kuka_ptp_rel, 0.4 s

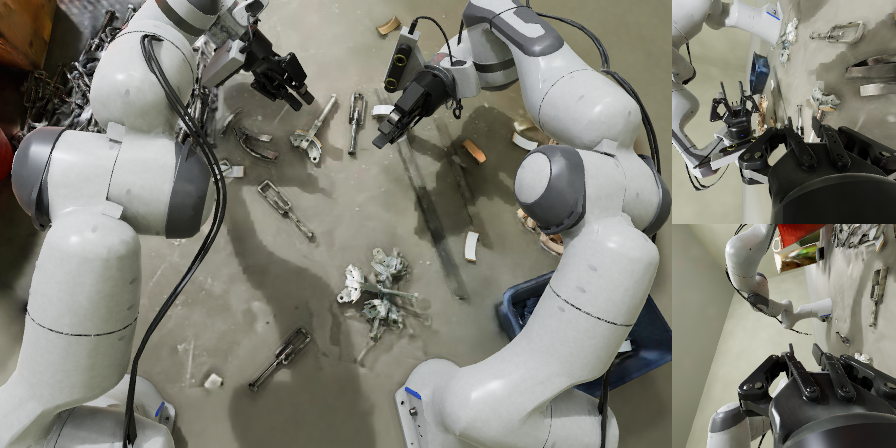R joints -16 55 11 -81 50 52 139, 472 -153 210, -70 70 17, -25 -1 -97, 38. L joints -13 59 6 -68 -60 84 32, 586 -25 96, -52 -74 -42, 7 45 -89, 39. Camera 120 109 1047, 22 -20 -96, -4 -98 19

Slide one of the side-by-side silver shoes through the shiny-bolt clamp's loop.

END
